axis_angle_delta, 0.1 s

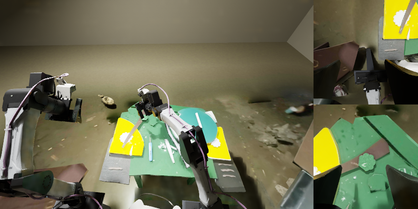R 506 55 118, 54 58 -61, 70 -71 -6, 86. L 275 349 324, 47 -1 -88, -3 -100 0, 87. Camera -66 -61 884, 64 4 -77, 8 -100 1

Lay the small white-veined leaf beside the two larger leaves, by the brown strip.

right position: -1.5 -0.9 1.2; rotation: 0.23 -0.97 -0.01 0.4; gripper: 8.7
left position: 0.0 0.0 0.0
